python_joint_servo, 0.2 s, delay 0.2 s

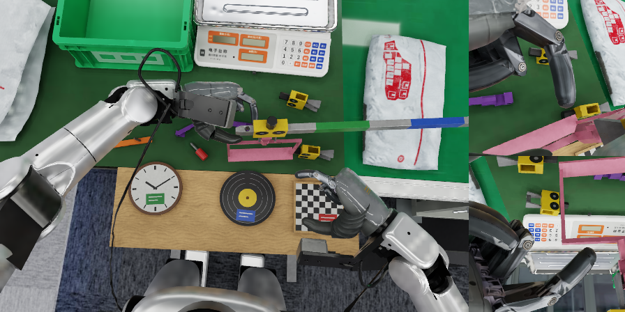R joints 0 -34 23 -120 42 17 -12, 286 -143 228, 12 62 -77, 91 25 34, 73, tips 78 110 125, 71 168 132, 26 100 80, 22 99 84, 8 124 87. L joints -59 3 -64 -42 5 -32 -26, 401 -29 226, -53 -69 -49, -79 61 -2, 30, tips 41 -132 115, 23 -139 147, -11 -109 87, -17 -112 85, -26 -133 88. Camera 209 -22 908, 20 2 -98, 9 -100 0
right.servo_j([0.001, -0.585, 0.399, -2.098, 0.738, 0.296, -0.208])
right.gripper.move(0.073)
right.move_thumb(0.078, 0.110, 0.125)
right.move_index(0.071, 0.168, 0.132)
right.move_middle(0.026, 0.100, 0.080)
right.move_ring(0.022, 0.099, 0.084)
right.move_little(0.008, 0.124, 0.087)
left.servo_j([-1.025, 0.044, -1.121, -0.742, 0.093, -0.564, -0.458])
left.gripper.move(0.030)
left.move_thumb(0.041, -0.132, 0.115)
left.move_index(0.023, -0.139, 0.147)
left.move_middle(-0.011, -0.109, 0.087)
left.move_ring(-0.017, -0.112, 0.085)
left.move_little(-0.026, -0.133, 0.088)

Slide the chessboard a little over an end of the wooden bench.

right.servo_j([0.046, -0.580, 0.450, -2.159, 0.814, 0.464, 0.016])
right.gripper.move(0.063)
right.move_thumb(0.076, 0.114, 0.123)
right.move_index(0.071, 0.165, 0.132)
left.servo_j([-1.020, 0.101, -1.111, -0.795, 0.104, -0.581, -0.447])
left.gripper.move(0.034)
left.move_thumb(0.041, -0.132, 0.114)
